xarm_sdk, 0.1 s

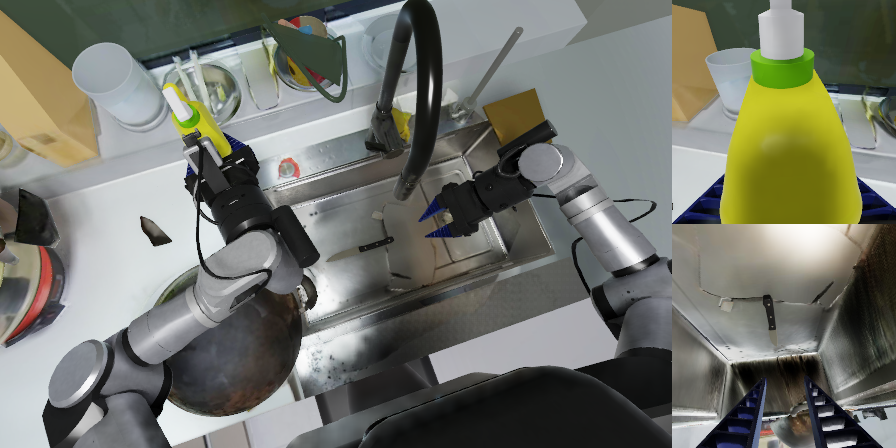R 306 -235 173, -5 59 -80, -100 2 7, 39. L 555 157 385, 95 21 -24, 21 -98 -1, 59. Camera 217 22 937, 21 -7 -97, -32 -95 0
right.set_servo_cartesian([305.8, -235.2, 173.1, 174.8, 36.2, -94.0])
right.set_gripper_position(319)
left.set_servo_cartesian([555.2, 157.0, 385.2, -178.3, -76.4, 10.6])
left.set_gripper_position(483)

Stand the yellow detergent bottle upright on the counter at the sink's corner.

right.set_servo_cartesian([305.9, -235.5, 173.2, 174.7, 36.2, -94.0])
right.set_gripper_position(329)
left.set_servo_cartesian([551.9, 188.3, 380.4, -179.6, -77.8, 13.4])
left.set_gripper_position(156)
